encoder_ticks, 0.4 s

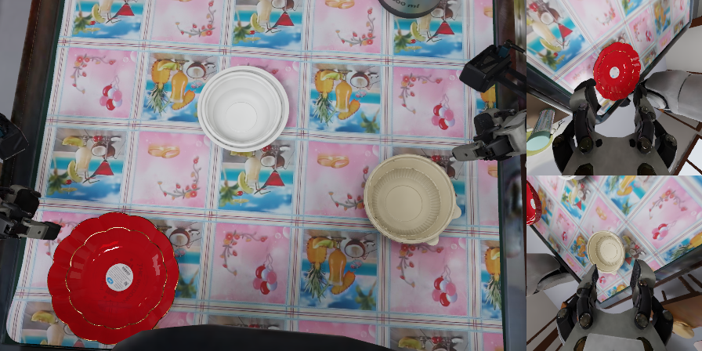R joints -19 -34 26 -72 7 -30 77, 475 -293 168, 5 52 -85, 67 -65 -36, 59. L joints 82 -16 -75 -101 -14 -25 -69, 321 312 167, 2 -62 -78, -48 -69 54, 60. Camera 186 -11 1020, 25 2 -97, 7 -100 0
1831,1664,2342,1230,2124,1701,2930,59,2976,1871,1192,904,1888,1763,1260,60

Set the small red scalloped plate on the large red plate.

done
